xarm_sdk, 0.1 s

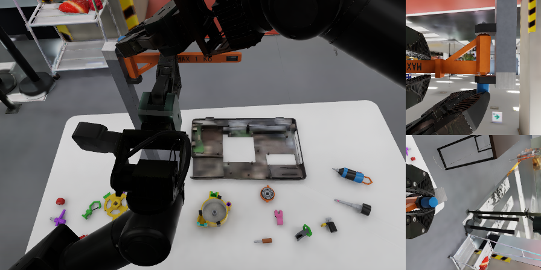R 575 159 525, 43 75 -50, 86 -50 -1, 17. L 570 75 485, 100 -9 2, -2 0 100, 23. Camera 144 -2 845, 56 5 -82, 1 -100 -5
right.set_servo_cartesian([574.7, 158.9, 524.6, -178.7, -60.2, 58.7])
right.set_gripper_position(153)
left.set_servo_cartesian([569.5, 74.9, 484.9, 89.1, 0.0, 84.8])
left.set_gripper_position(210)

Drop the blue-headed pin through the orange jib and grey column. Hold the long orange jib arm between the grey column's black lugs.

right.set_servo_cartesian([574.7, 158.8, 524.6, -178.6, -60.3, 58.6])
right.set_gripper_position(131)
left.set_servo_cartesian([569.5, 75.1, 485.0, 89.0, 0.0, 84.8])
left.set_gripper_position(183)
